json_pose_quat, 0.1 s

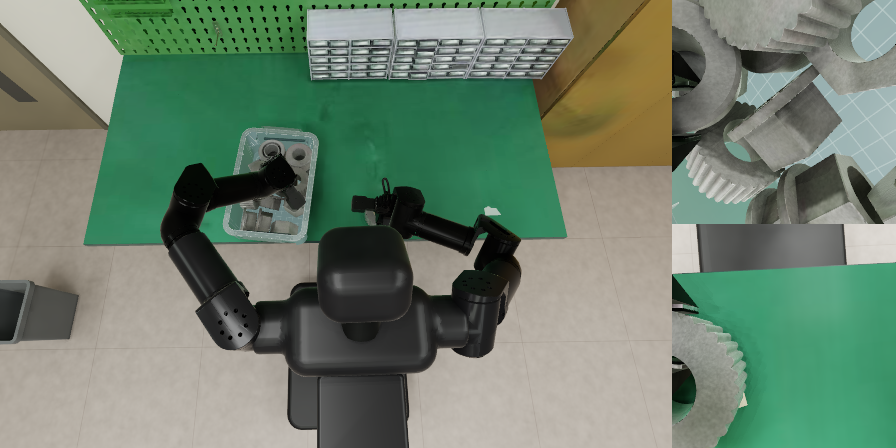R 379 -123 29, 2 16 -99, 99 -10 0, 35. L 517 296 117, 25 48 -84, -71 68 18, 34. Camera -34 40 1261, 32 0 -95, -3 -100 -1
{"right": {"position": [0.379, -0.123, 0.029], "rotation": [0.052, -0.740, -0.668, -0.060], "gripper": 0.035}, "left": {"position": [0.517, 0.296, 0.117], "rotation": [0.214, -0.352, 0.892, 0.186], "gripper": 0.034}}

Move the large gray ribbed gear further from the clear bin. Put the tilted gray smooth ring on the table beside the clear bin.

{"right": {"position": [0.380, -0.125, 0.058], "rotation": [0.052, -0.740, -0.668, -0.059], "gripper": 0.016}, "left": {"position": [0.516, 0.297, 0.145], "rotation": [0.214, -0.352, 0.892, 0.185], "gripper": 0.016}}
